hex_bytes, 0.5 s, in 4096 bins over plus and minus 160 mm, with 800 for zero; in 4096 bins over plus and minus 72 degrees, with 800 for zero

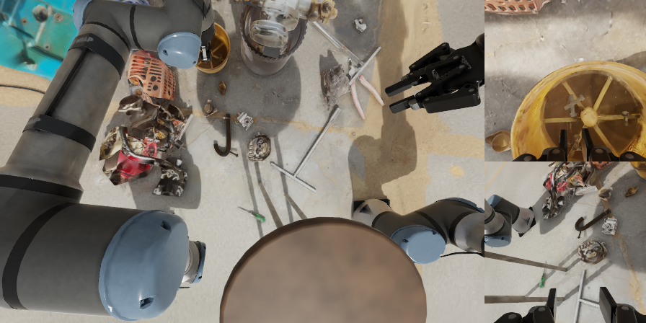R 301 387 75, -63 68 -37, 22 61 76, 44. L -93 695 277, 1 100 -8, -7 8 99, 17. Camera 761, 3 99 -12, 100 -3 0

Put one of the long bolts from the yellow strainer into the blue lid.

8008008008008008008087F97F9906800800800D33
